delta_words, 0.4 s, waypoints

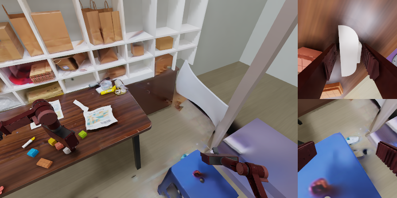R 388 846 431, -3 79 61, 100 4 -1, 92. L -396 671 376, 1 100 -1, 88 -2 -48, 36. Base. Camera 692, 1 66 75, 100 -1 0

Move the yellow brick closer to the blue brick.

R tipaway 0 L up 4 tipaway 0 close 1 B500500500
